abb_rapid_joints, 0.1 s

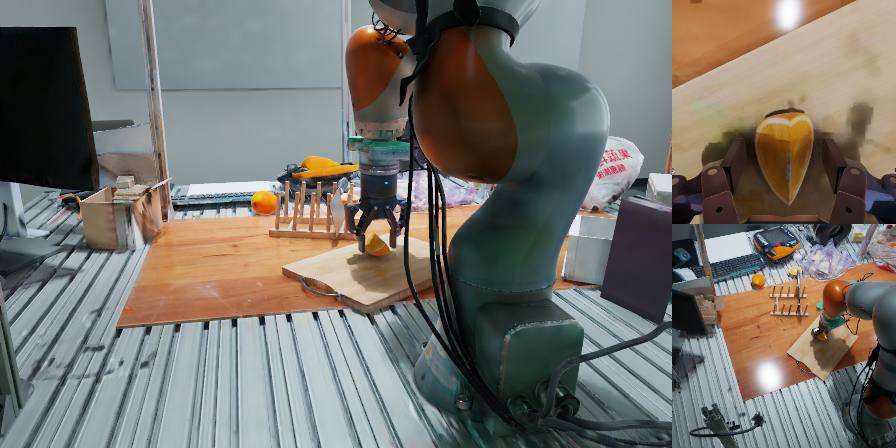R joints 6 28 0 -112 0 40 -1, 444 43 33, 0 0 -100, 15 -99 0, 67. Camera -584 314 407, 94 -17 -29, -18 -98 0
MoveAbsJ [5.9,28.2,-0.3,-111.8,-0.3,40.0,-1.5], vmax, fine, tool0;
g_MoveTo 66.9;

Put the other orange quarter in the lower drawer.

MoveAbsJ [5.9,28.7,-0.3,-111.8,-0.3,39.5,-1.4], vmax, fine, tool0;
g_MoveTo 67.6;
